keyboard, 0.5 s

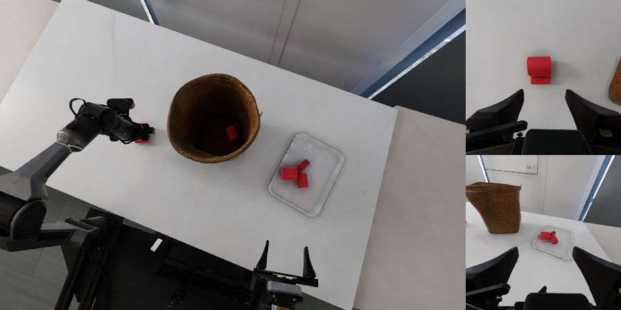R 148 682 -128, 16 28 95, 99 -9 -14, 100. L -321 760 218, 1 100 7, 100 -1 0, 78. Camera 843, 0 98 20, 100 0 0

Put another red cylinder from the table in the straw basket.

-
